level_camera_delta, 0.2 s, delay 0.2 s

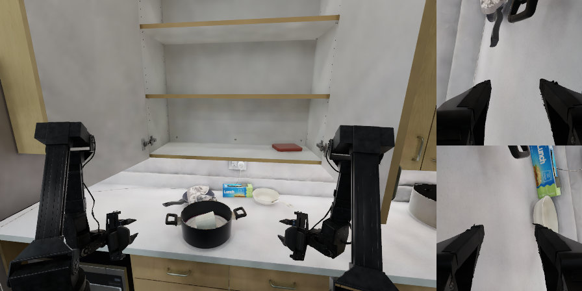R 236 487 663, -43 33 84, 19 -88 44, 43. L -313 480 663, 36 32 87, 20 89 -41, 43. Camera 644, 0 24 97, 100 0 0

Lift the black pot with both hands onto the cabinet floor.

R478515553508487491501 L520515521508500508501
